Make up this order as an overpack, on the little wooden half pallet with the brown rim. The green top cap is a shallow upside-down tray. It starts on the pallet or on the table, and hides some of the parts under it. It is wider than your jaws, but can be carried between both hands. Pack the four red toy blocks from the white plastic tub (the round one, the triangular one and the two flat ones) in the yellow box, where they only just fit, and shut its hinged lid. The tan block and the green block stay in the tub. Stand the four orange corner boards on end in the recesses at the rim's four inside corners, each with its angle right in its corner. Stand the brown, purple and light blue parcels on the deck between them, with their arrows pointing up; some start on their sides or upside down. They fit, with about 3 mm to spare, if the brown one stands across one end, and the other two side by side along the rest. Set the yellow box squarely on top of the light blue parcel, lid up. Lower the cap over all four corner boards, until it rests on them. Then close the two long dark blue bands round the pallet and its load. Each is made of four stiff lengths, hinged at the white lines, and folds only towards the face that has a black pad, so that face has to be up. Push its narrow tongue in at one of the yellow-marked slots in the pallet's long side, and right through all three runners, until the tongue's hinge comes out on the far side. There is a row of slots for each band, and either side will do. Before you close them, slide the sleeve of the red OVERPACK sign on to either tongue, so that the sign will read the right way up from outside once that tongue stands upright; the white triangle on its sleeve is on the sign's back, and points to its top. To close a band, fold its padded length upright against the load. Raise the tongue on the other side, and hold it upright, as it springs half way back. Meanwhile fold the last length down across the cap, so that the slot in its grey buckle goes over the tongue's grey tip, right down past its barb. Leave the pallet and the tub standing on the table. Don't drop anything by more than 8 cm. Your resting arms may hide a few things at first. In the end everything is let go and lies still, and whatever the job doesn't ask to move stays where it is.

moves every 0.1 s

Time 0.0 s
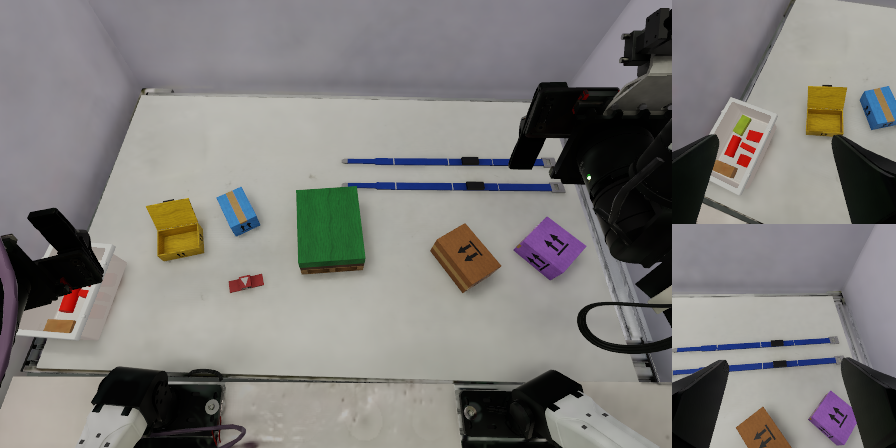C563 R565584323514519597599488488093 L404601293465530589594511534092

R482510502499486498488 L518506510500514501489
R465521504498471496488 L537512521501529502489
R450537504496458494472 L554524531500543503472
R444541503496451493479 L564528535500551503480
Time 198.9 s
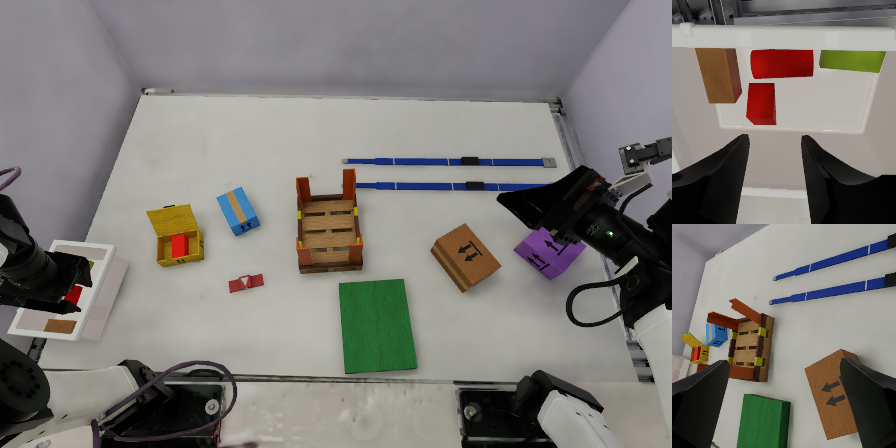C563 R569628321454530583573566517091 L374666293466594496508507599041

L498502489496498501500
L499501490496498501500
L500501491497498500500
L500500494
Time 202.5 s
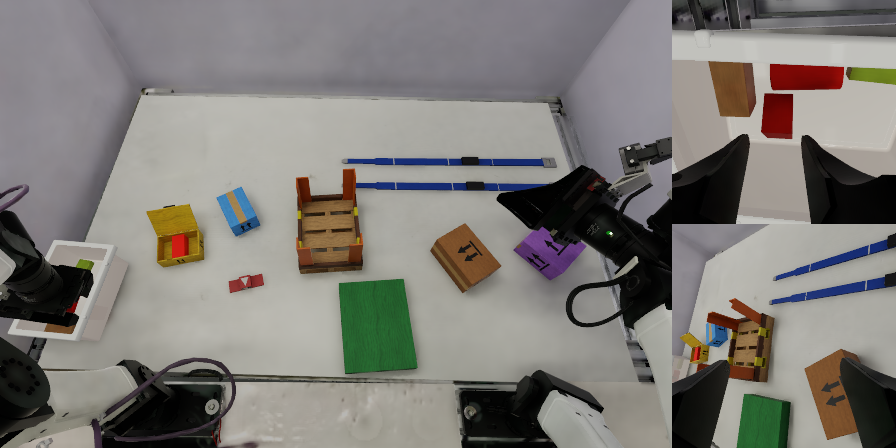C563 R569628321454530583573566517091 L374671288466594493506509599041

L497506501
L496508502
L496507502
L497508501
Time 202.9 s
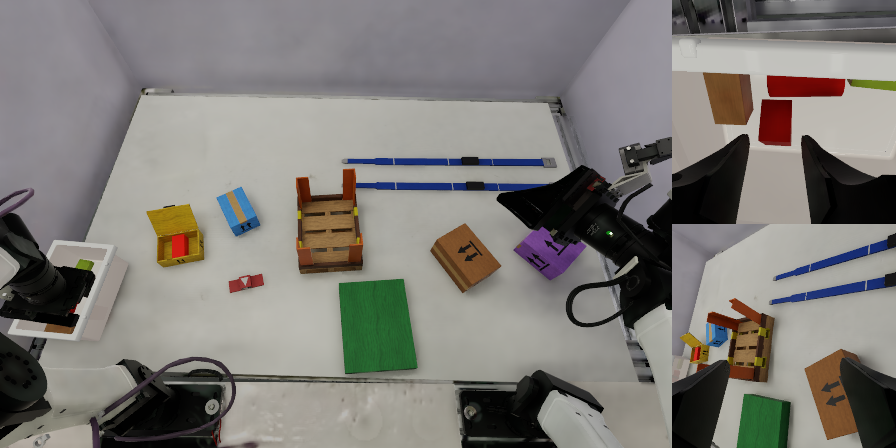C563 R569628321454530583573566517091 L373674289466594493507509599041

L498507499
L498508498500500500500
L498505499
L499503500
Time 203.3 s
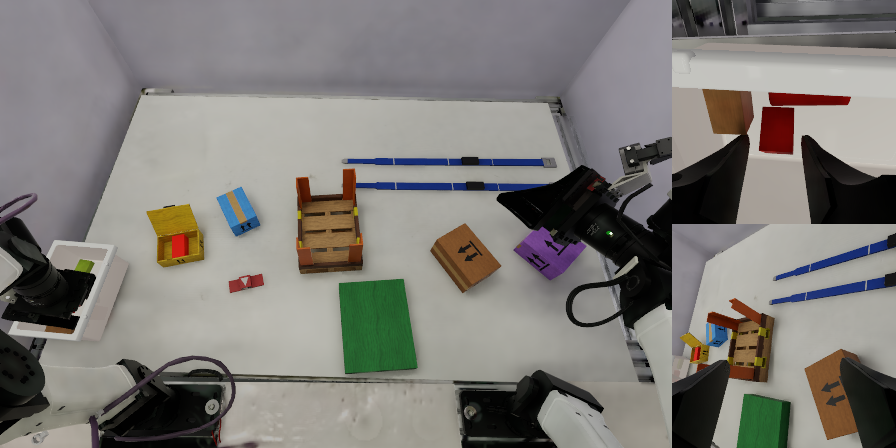C563 R569628321454530583573566517091 L373676288466594493506510599041

hold
hold
hold
L499500501500500501477
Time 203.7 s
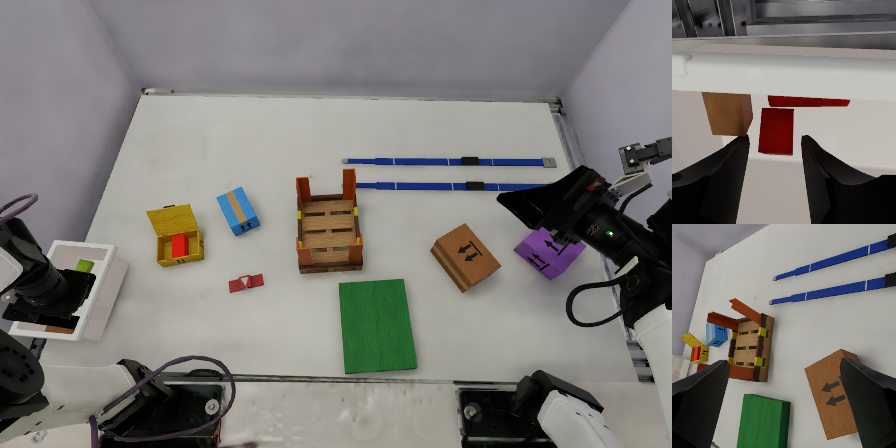C563 R569628321454530583573566517091 L373676288466594493506510599038

L500500501500500500477
L500500500500500500482
L500500500500500500493
L500500500500500500493
L500500500500500500493
L501493499499500499490
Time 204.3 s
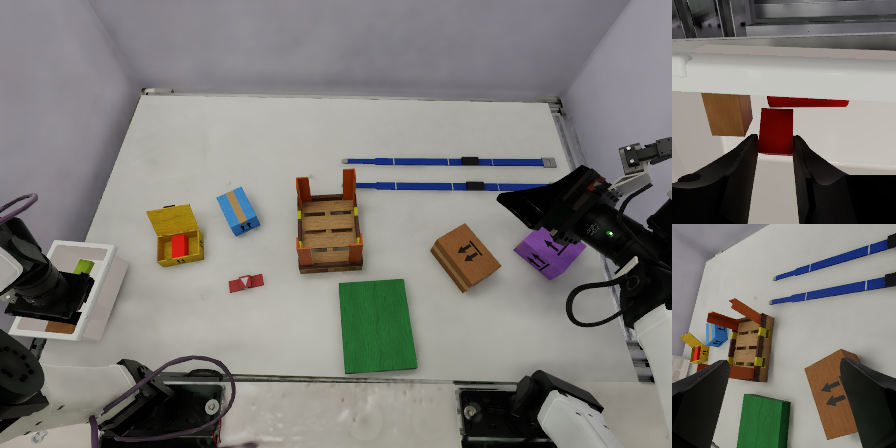C563 R569628321454530583573566517091 L373676288466594493506509599026

L503486497498500499490
L505471495497500498490
L506455494497500498490
L502440498
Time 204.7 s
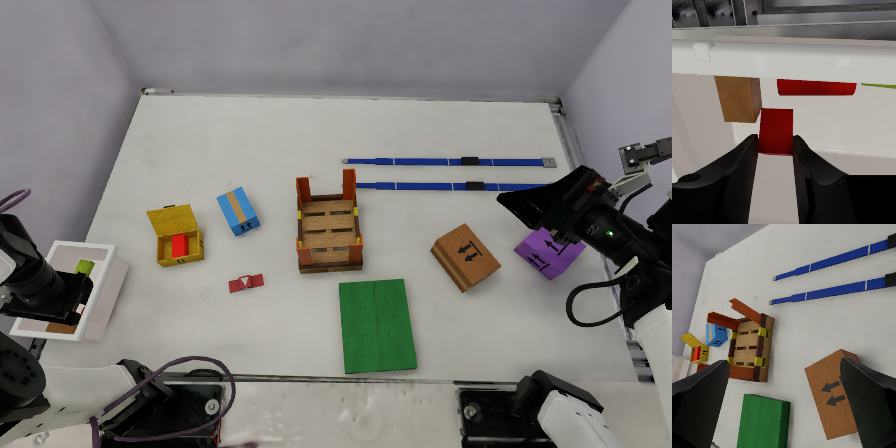C563 R569628321454530583573566517091 L374671287468594491507512599026

L501433499
L504434502502504501490
L509436504502508502490
L523439513508521505490
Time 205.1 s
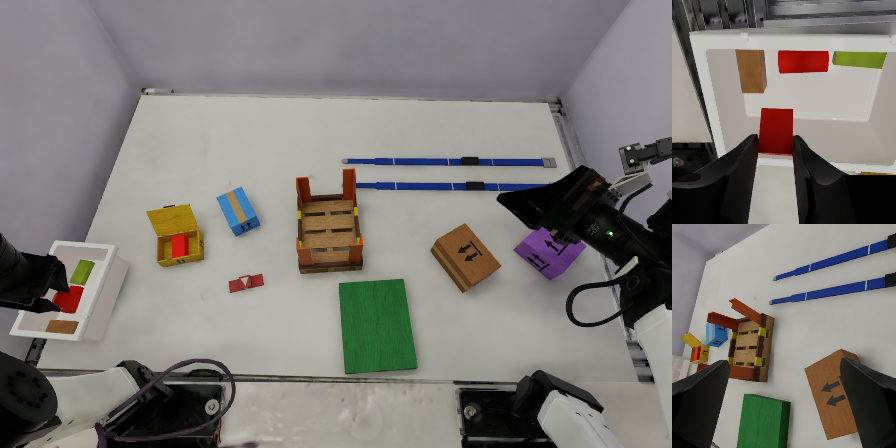C563 R569628321454530583573566517091 L373653289465594495510509599026

L536440522514533509490
L544448536518543511490
L544456547520548512490
L545475554515551509490
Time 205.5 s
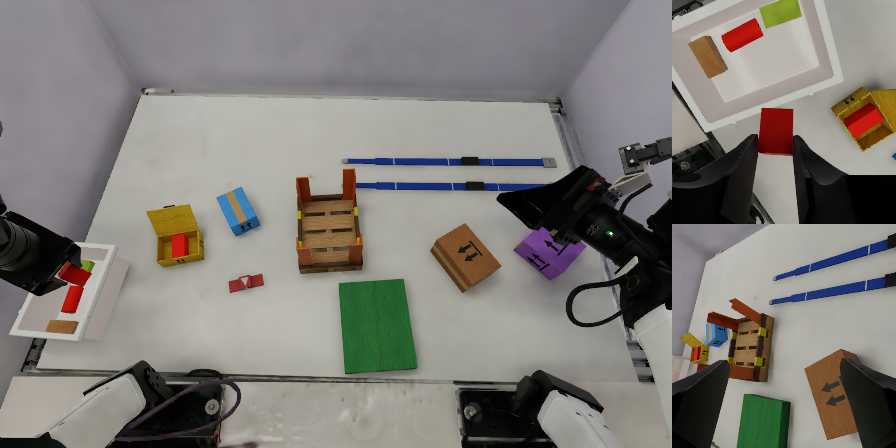C563 R569628321454530583573566517091 L386639299461588525548496587026

L546489560510553508490
L551504563506553506490
L554514565503553505490
L552529561499546503490
